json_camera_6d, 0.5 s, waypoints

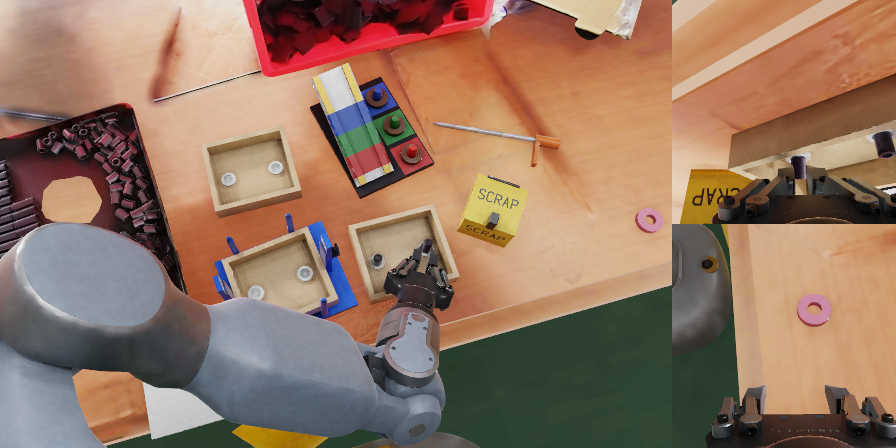R 595 -9 850, -42 38 83, -14 -93 35, 53. L 136 39 855, 24 -49 84, -95 -28 10, 13. Camera 837, 0 -35 -94
{"right": {"position": [0.595, -0.009, 0.850], "rotation": [-0.898, -0.031, -0.438, -0.139, -0.926, 0.350], "gripper": 0.053}, "left": {"position": [0.136, 0.039, 0.855], "rotation": [-0.187, 0.826, 0.532, -0.954, -0.282, 0.103], "gripper": 0.013}}

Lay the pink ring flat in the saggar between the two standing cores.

{"right": {"position": [0.593, -0.010, 0.850], "rotation": [-0.898, -0.031, -0.438, -0.139, -0.927, 0.349], "gripper": 0.054}, "left": {"position": [0.136, 0.040, 0.854], "rotation": [-0.182, 0.829, 0.528, -0.955, -0.278, 0.107], "gripper": 0.028}}
